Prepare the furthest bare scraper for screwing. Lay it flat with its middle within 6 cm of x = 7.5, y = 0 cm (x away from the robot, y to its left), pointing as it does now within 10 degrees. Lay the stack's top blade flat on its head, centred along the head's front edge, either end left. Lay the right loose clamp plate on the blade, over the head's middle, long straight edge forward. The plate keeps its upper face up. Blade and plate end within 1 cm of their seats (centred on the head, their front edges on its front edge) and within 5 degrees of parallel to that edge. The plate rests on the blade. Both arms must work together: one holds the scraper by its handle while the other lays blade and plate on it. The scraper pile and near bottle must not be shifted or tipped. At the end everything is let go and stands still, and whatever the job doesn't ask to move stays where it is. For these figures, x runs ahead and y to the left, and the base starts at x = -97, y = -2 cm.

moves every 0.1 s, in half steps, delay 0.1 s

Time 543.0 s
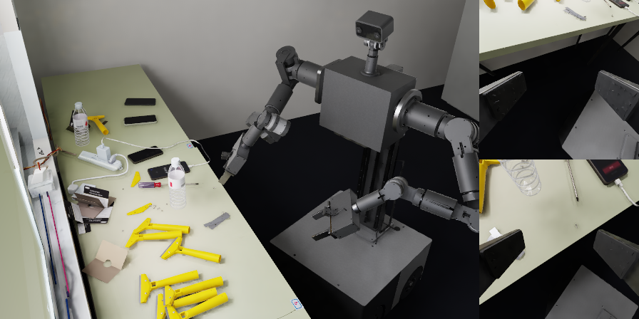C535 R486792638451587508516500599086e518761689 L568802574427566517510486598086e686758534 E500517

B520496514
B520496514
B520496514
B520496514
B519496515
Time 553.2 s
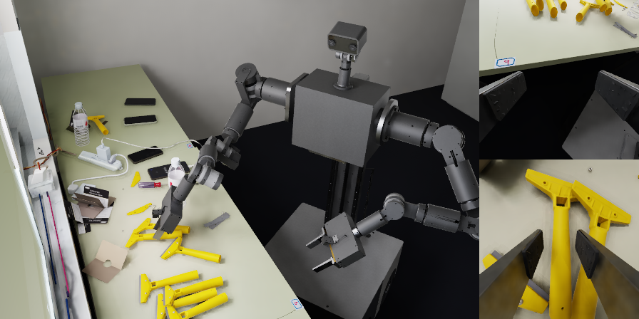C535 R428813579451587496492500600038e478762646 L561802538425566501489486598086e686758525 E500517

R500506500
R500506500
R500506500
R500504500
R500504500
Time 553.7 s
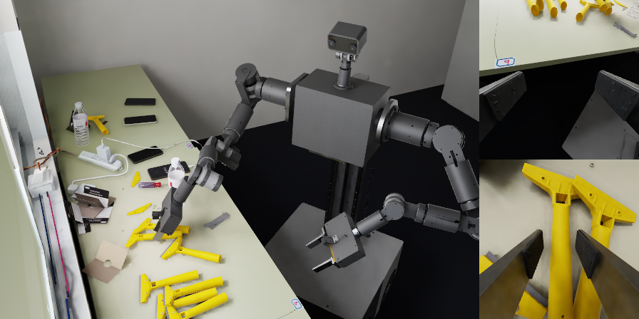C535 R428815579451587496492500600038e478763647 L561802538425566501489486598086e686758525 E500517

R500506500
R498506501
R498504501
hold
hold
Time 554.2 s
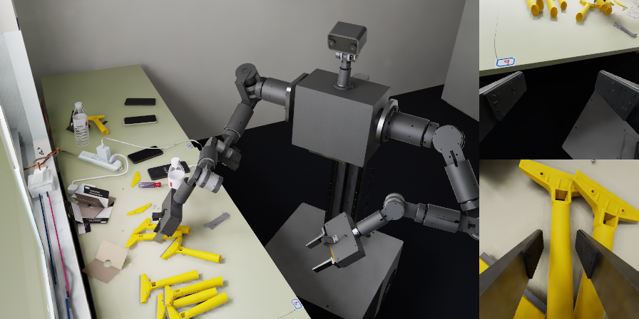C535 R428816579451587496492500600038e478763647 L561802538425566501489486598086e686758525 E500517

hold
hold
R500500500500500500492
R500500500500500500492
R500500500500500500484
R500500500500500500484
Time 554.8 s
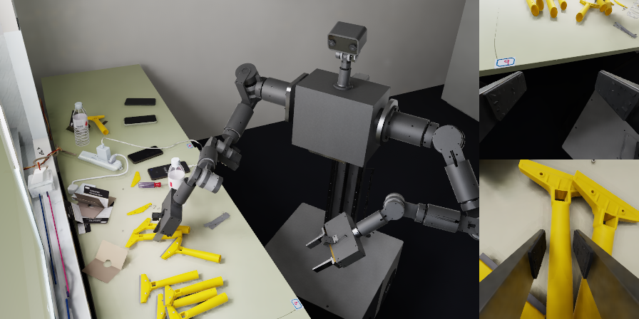C535 R427816579451587496492500600025e478764647 L561802538425566501489486598086e686758525 E500517

R502498499500500500485
R500498500500500500492
R500500500500500500492
R500500500500500500492
hold
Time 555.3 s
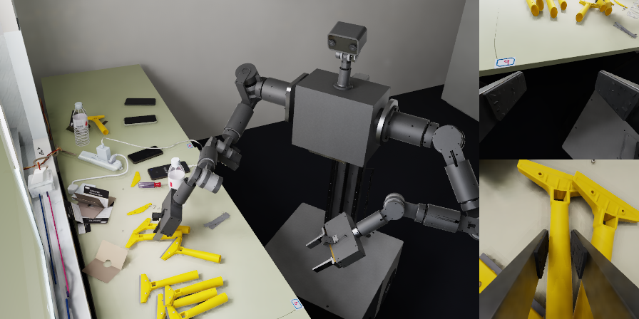C535 R427816579451587496492500600025e478763647 L561802538425566501489486598086e686758525 E500517

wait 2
R497492499502500492490
R496484498501500483490
R491484494500500486490
R486488493501500490490
R486492493501500494490
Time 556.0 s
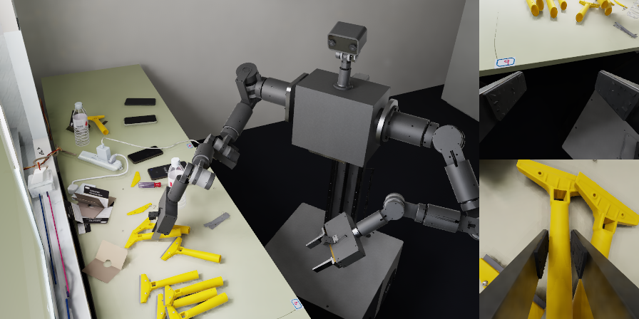C535 R425815579459591498492499600025e476758644 L561802538425566501489486598086e686758525 E500517

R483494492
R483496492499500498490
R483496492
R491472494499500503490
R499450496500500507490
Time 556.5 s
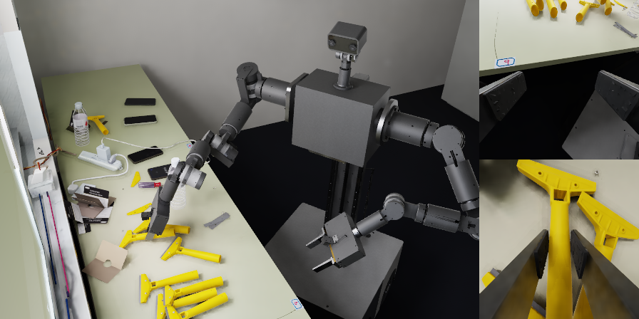C535 R421813578460592498493499600025e475753642 L561802538425566501489486598086e686758525 E500517

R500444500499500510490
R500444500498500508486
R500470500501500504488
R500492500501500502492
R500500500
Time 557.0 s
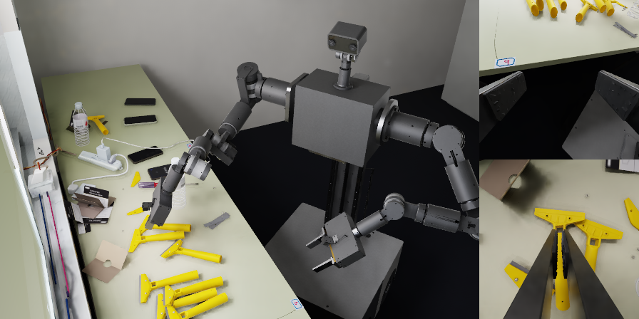C535 R422802577455589497492500600000e475752641 L561802538425566501489486598086e686758525 E500517

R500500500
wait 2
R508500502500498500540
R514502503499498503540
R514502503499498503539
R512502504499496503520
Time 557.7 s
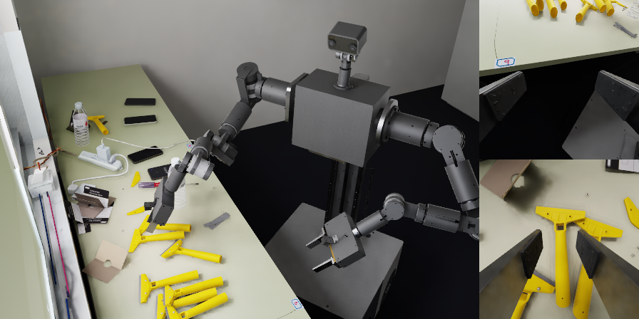C535 R424802576454589495490500600055e475754642 L561802538425566501489486598086e686758525 E500517

R510500505
R509500503
R508500502500498500500
R508500502
R508502502501498502500
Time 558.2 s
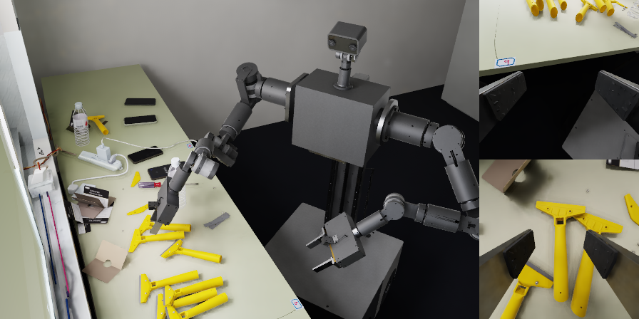C535 R427802577453588494489500599060e475757644 L561802538425566501489486598086e686758525 E500517

R507502503
R507500503498498501500
R507500500
R506500501
R506500501501498502500
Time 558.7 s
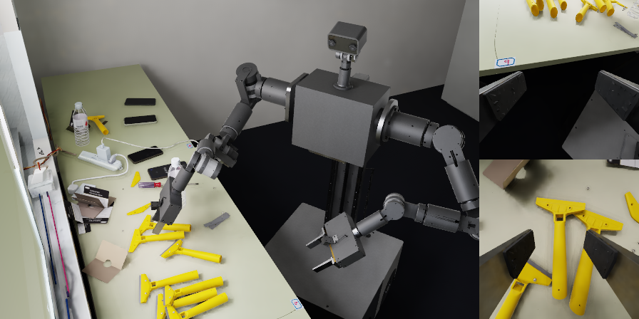C535 R428803578452588493487501599060e476759645 L561802538425566501489486598086e686758525 E500517

R506500501e510512501
R507500503e510512501
R508500502
R507500500498498501500
R506500501
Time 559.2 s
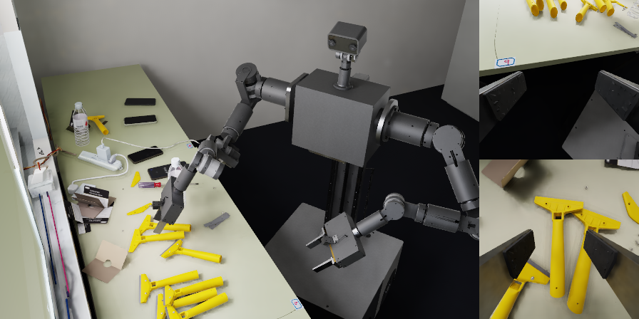C535 R430803578451587493486500599060e477761645 L561802538425566501489486598086e686758525 E500517

R505502504
hold
hold
hold
hold
R497510499501500502492
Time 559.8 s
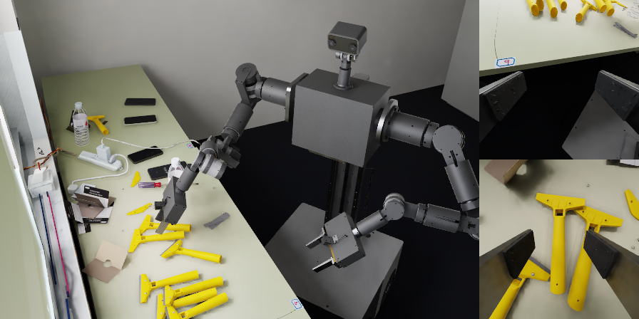C535 R431803578451587492485501599060e477762646 L561802538425566501489486598086e686758525 E500517

R494520499501500502492
R496520498500502500484
R496516498500502500485
R496514498500500500495
R497514499
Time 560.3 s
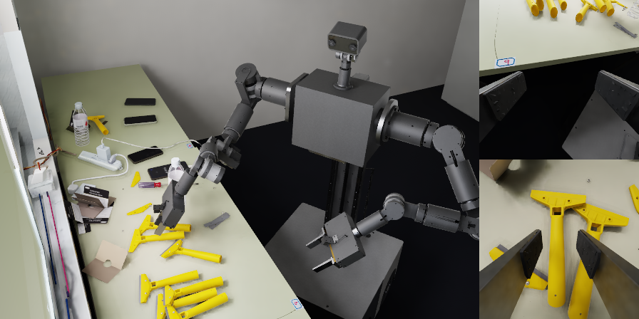C535 R429808579451587494487500599041e478763647 L561802538425566501489486598086e686758525 E500517

R497514499
R497514499
R500512500
R500510500500502500500
R499506498
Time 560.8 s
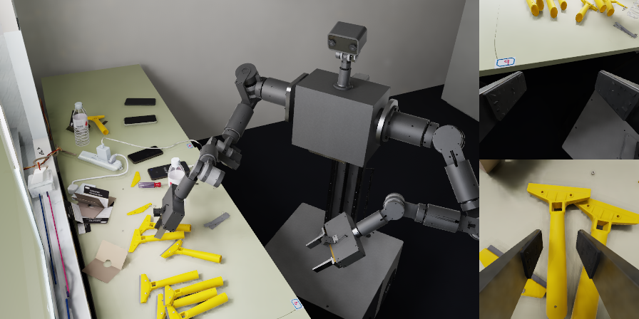C535 R429812579451587494488500599040e478764647 L561802538425566501489486598086e686758525 E500517

R499506498
R500506500
R500506500
R500506500
R500506500
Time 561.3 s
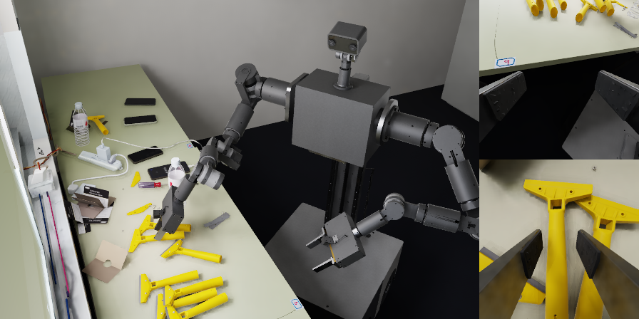C535 R429814579451587494488500599040e479764647 L561802538425566501489486598086e686758525 E500517

R500506500
R500506500
R500504500
R502504499
R499506498
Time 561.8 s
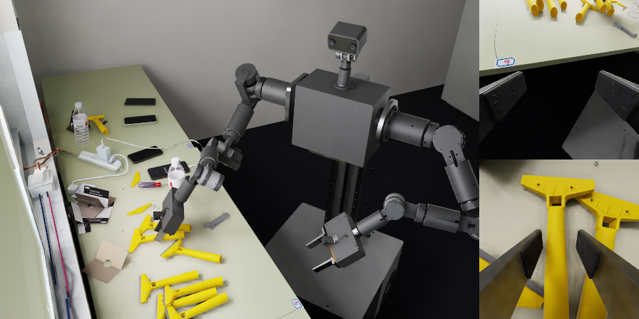C535 R429815579451587494488500599040e479765648 L561802538425566501489486598086e686758525 E500517

R499506498
R500506500
R500504500
hold
hold
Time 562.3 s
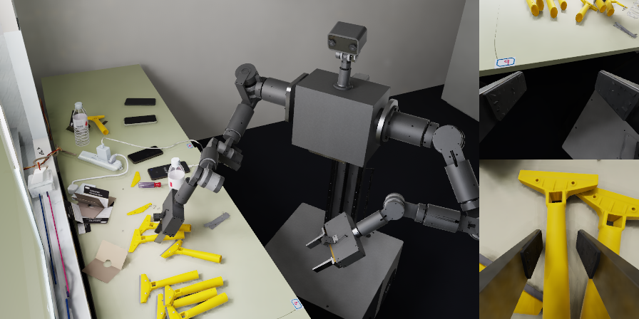C535 R429817579451587494488500599040e479765648 L561802538425566501489486598086e686758525 E500517

hold
hold
R500500500500500500492
R500500500500500500492
R500498500500500500484
R500498500500500500484
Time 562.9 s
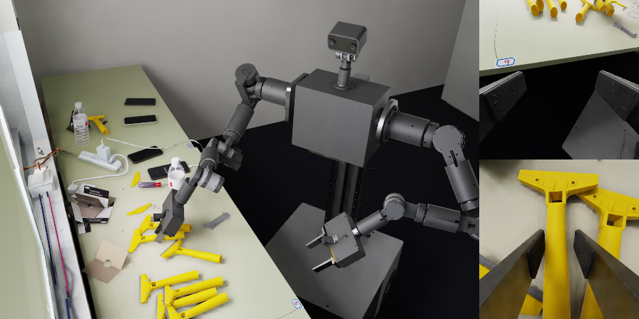C535 R429817579451587494488500599029e479765648 L561802538425566501489486598086e686758525 E500517

R500500500500500500485
R500500500500500500492
R500498500500500500492
R500498500500500500492
hold
